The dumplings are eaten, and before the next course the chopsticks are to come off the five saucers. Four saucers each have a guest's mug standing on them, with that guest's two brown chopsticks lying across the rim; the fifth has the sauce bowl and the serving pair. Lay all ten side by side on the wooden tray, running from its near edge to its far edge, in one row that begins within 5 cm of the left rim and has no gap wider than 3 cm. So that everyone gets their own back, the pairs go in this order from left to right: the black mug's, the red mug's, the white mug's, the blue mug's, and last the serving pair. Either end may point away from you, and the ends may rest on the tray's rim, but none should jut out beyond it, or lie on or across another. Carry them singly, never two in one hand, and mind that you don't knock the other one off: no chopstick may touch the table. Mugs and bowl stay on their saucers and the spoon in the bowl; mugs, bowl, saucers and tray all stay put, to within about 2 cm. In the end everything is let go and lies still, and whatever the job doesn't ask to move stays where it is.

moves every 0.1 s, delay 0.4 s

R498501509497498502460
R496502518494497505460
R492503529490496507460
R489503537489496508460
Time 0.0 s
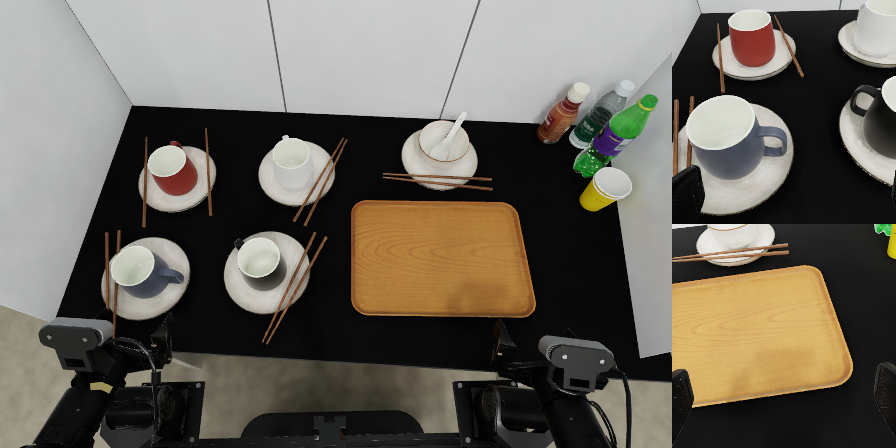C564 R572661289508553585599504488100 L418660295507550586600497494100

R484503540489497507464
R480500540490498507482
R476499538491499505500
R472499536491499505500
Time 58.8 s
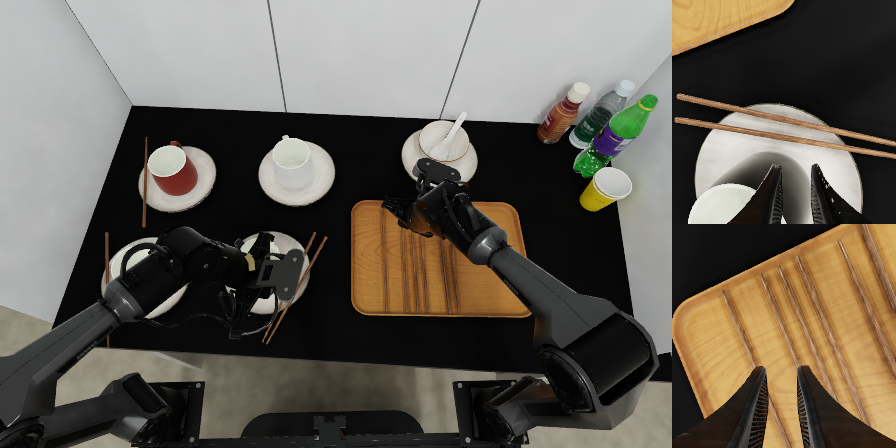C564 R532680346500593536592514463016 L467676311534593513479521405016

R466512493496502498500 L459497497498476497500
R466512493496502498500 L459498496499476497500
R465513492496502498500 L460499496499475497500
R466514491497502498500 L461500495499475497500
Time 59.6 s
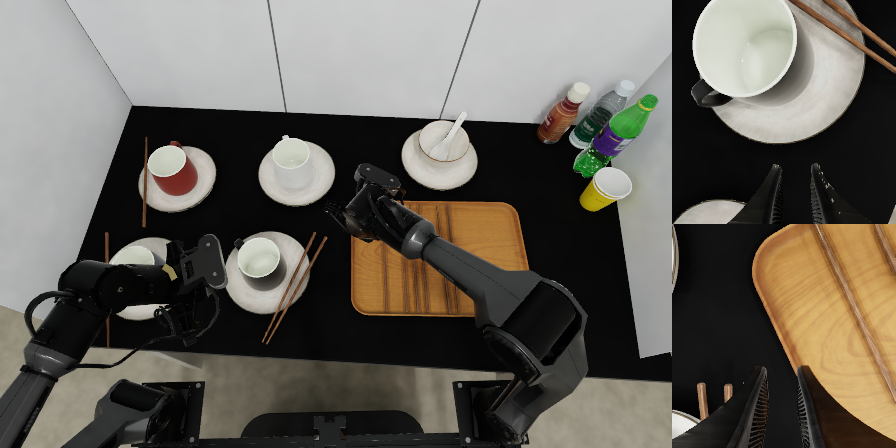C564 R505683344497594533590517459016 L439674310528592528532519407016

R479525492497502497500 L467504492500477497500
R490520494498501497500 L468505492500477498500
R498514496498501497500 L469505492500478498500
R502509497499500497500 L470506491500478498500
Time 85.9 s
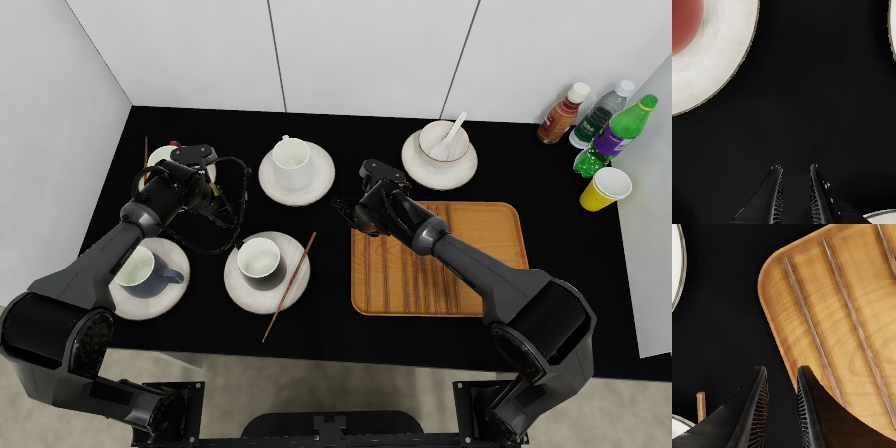C564 R507684347492594534591520465016 L433687357500595531599496513015

R478509495498501498500 L461501498501498500500
R479510495498501498500 L461501498502498501500
R479511494498501498500 L461502498
R480511494498501498500 L463503498502499501500
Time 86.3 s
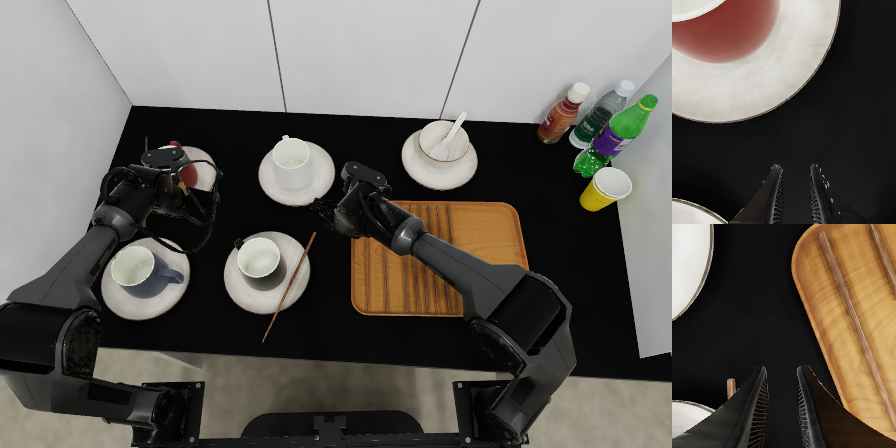C564 R498685347491594534591522465016 L419688356498595531599498514015

R487509495498501498500 L476501499
R491509496498501497500 L480502500
R493510496499501497500 L482504500501499500500
R492510496499501497500 L482505500
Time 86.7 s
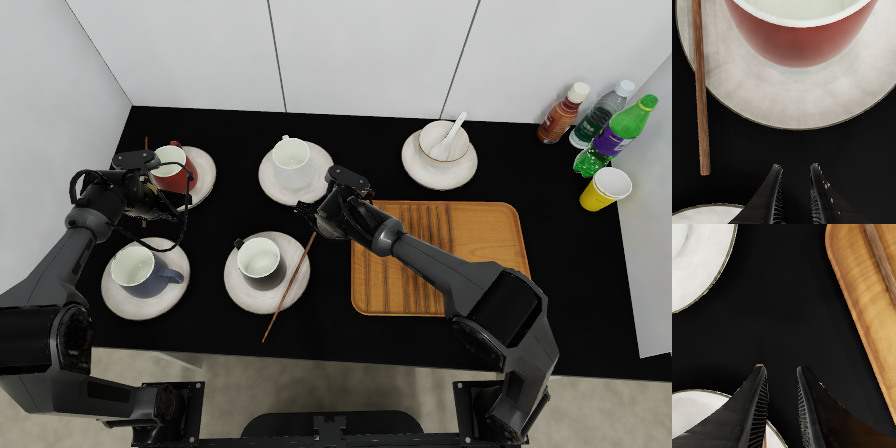C564 R490687346489594533590523464016 L405689356495595531599500516015

R493509496499501497500 L483506499
R496508497499501497500 L488507500
R498508498499500497500 L492508501501499499500
R499508498499500497500 L494508501
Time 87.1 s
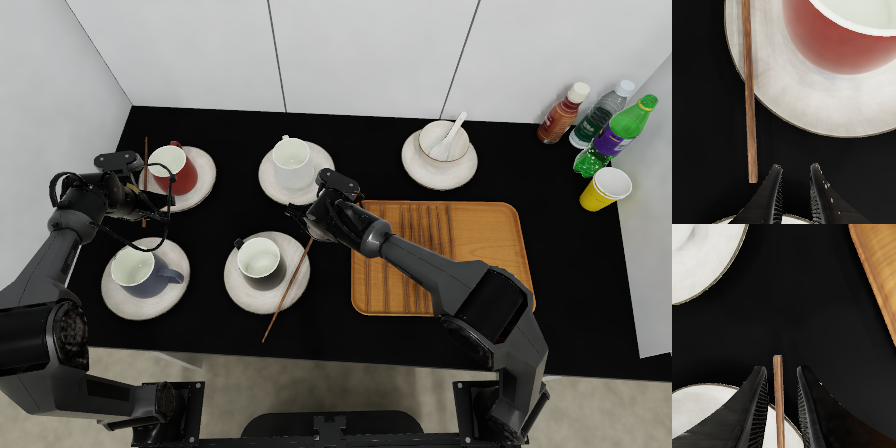C564 R486689346489594532590523463016 L398690356494594533599501517015

R499508498499500497500 L494508501
R498508498 L494508501
R497508498 L494509501
R497506498 L496507500
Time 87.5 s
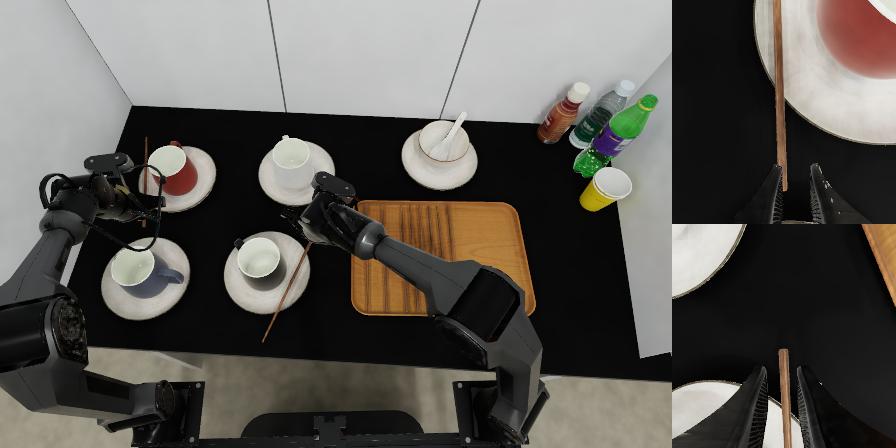C564 R485690345489594532589523462016 L393691356493594533598501518015

R498505499 L498505500
R499504499 L500503500
R499504499 L501503500
R499504499 L501503500
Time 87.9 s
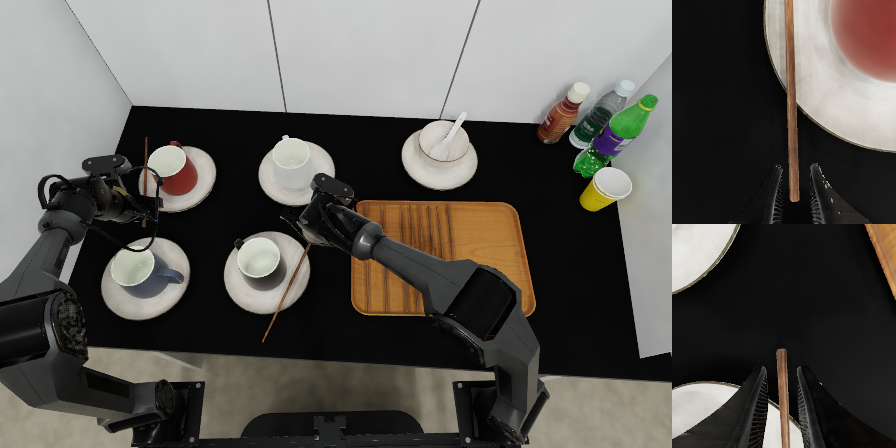C564 R484692345490594531590522462016 L391693356493594533598501518015

R499504499 L501503500
R500503500 L501502500
hold
hold
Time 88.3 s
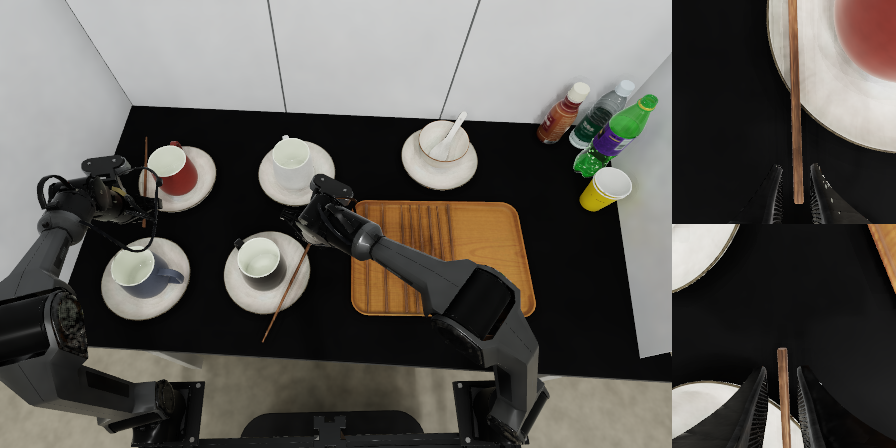C564 R484692345490594531590522462016 L390693356493594533598501518015

hold
hold
hold
R499505500
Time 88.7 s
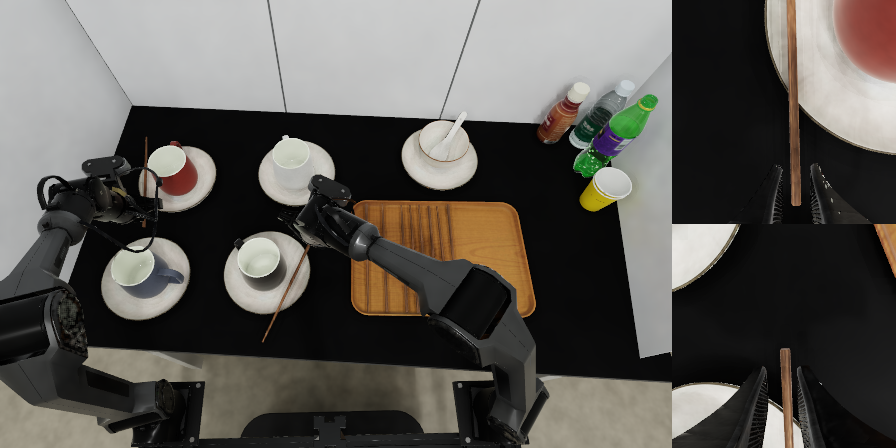C564 R483693345490594532590522462016 L391694356494594533598500518015

R498510500
R498512501
R498512501
R497511501
R497511501
R497511501
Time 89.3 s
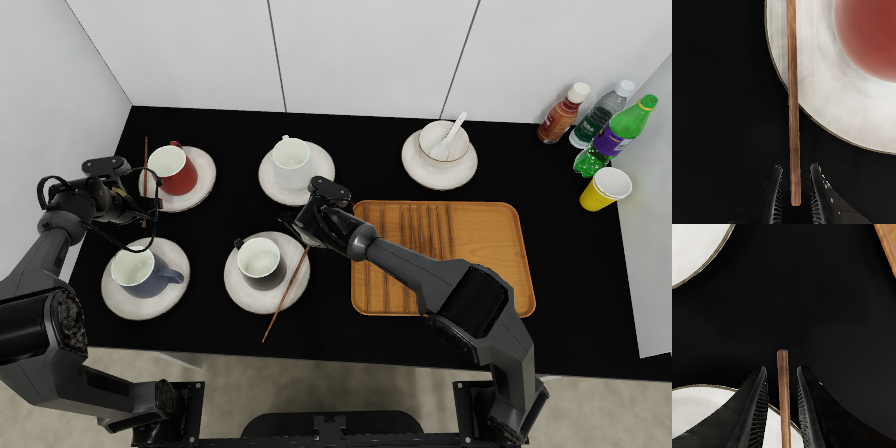C564 R483694345492595531590520462016 L391694356494594533598500518015

R497510501
R498507501
R498504500
R499503500
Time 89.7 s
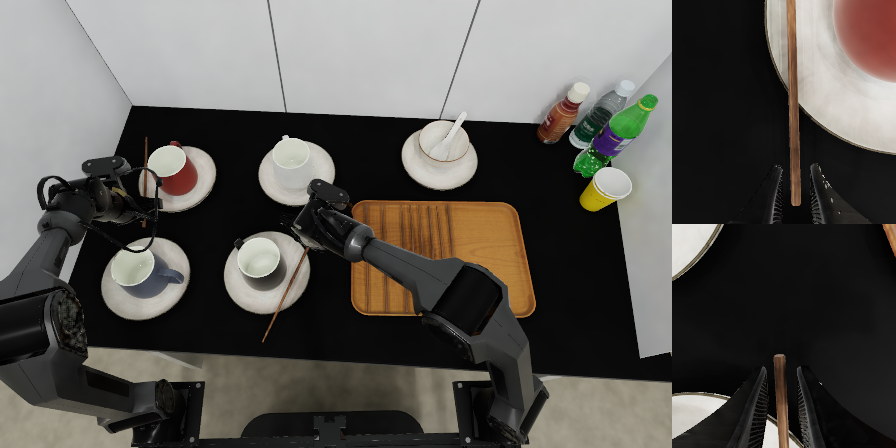C564 R483697345492595531590520462016 L391694356494594533598500518015

R499503500
R499503500
hold
hold
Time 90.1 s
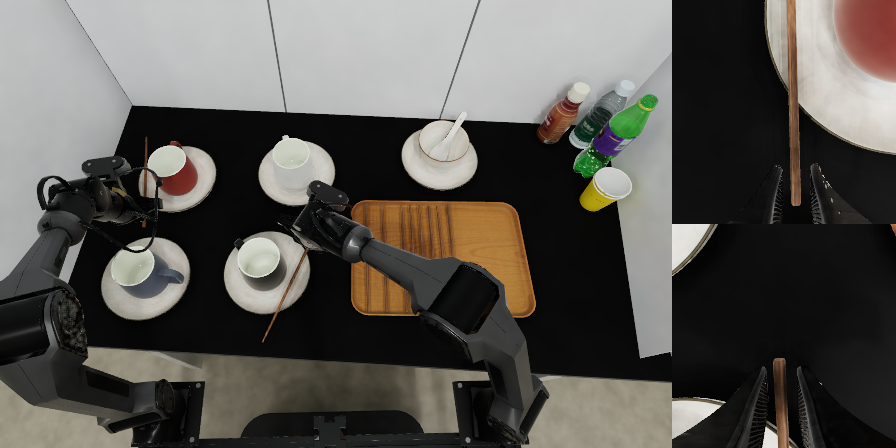C564 R483699345492595531590520462016 L391694356494594533598500518015

hold
hold
hold
R500499500500500500484
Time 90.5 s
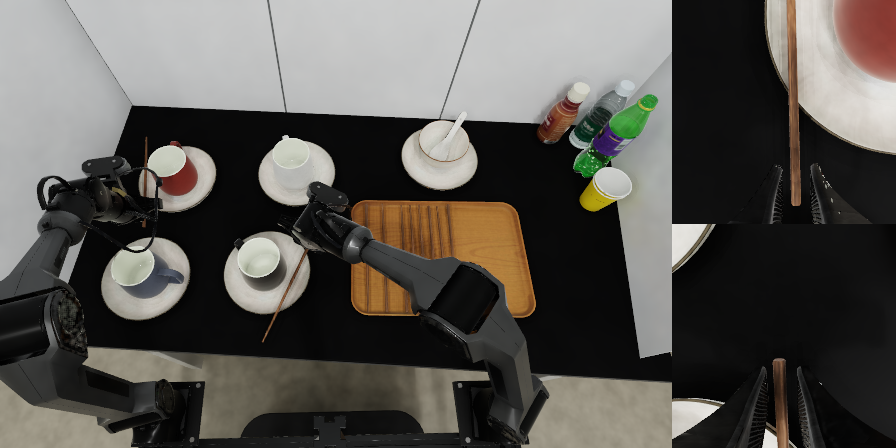C564 R483700345492595531590520462016 L391694356494594533598500518015

R500499500500500500484
R500499500500500500495
R500499500500500500495
R500499500500500500495
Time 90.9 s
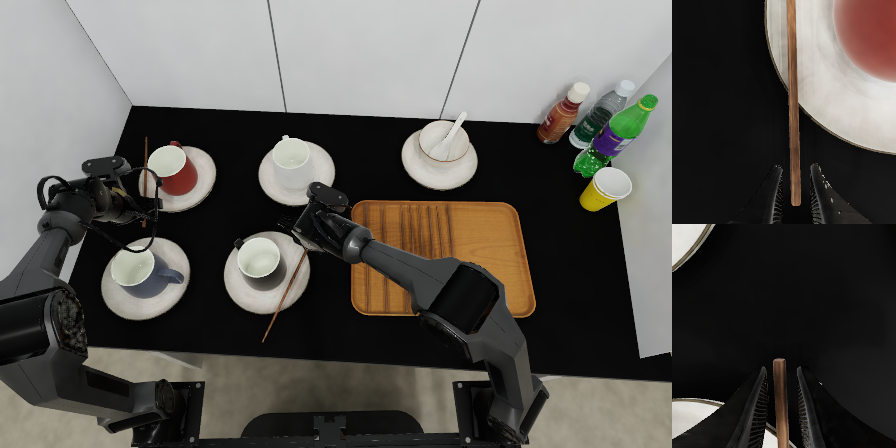C564 R483700345492595531590520462011 L391694356494594533598500518015

R500491501
R501483501
R508480505500498499495
R515479508500496497495
R524485514499493496495
R532492519498491495495
R537497522498490494495
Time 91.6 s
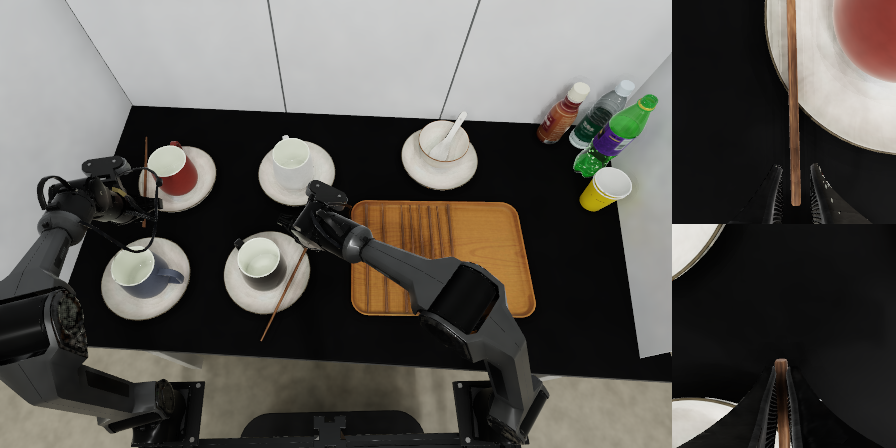C564 R482698346491594532590521462005 L391694356494594533598500518015

R539499521498489494495
R539500520498489493496
R539500520498489493495
R539500519498489494495
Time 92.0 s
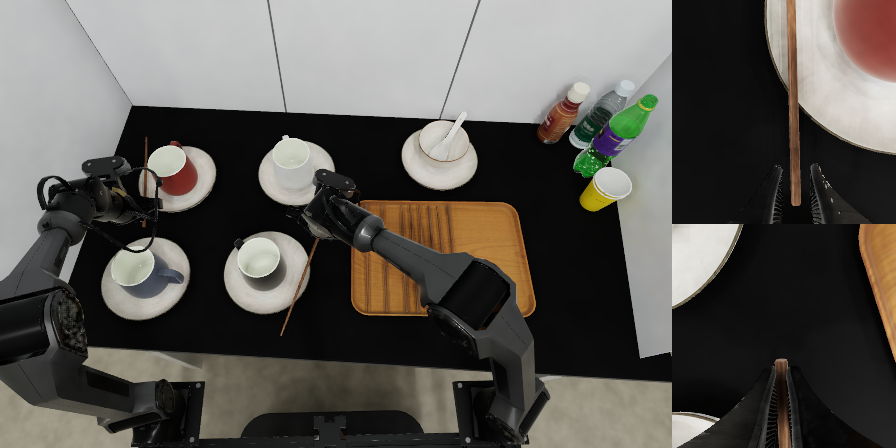C564 R489695350493595531594516470005 L391694356494594533598500518015

R537501517497490494495
R527500511497493496495
R523499509498494497495
R520499508498494497495
